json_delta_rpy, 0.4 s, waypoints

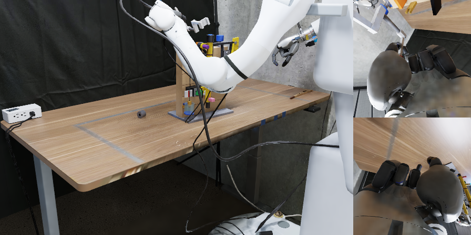R 410 -421 181, -2 15 -99, -100 6 3, 25, tips -80 -146 223, -76 -177 223, -38 -138 130, -17 -140 127, 0 -149 119. L 571 85 403, -10 -88 -47, 99 -9 -5, 5, tips -49 163 214, -51 177 216, -22 149 125, -2 151 121, 15 158 110. Camera -520 1135 496, 69 -64 -32, -68 -73 0

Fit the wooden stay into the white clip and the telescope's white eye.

{"right": {"position": {"x": -7.4, "y": -43.6, "z": -26.8}, "rotation": {"roll": -6.8, "pitch": -0.3, "yaw": 0.7}, "grip": 0.33, "thumb": {"thumb_x": -0.6, "thumb_y": 1.0, "thumb_z": 0.3}, "index": {"index_x": -0.5, "index_y": -1.3, "index_z": 0.3}}, "left": {"position": {"x": -0.8, "y": -2.5, "z": -22.6}, "rotation": {"roll": 0.0, "pitch": 0.2, "yaw": -0.4}, "grip": 0.00, "thumb": {"thumb_x": -0.1, "thumb_y": -0.1, "thumb_z": 0.1}, "index": {"index_x": 0.0, "index_y": 0.1, "index_z": 0.0}, "little": {"little_x": 0.0, "little_y": 0.1, "little_z": -0.1}}}
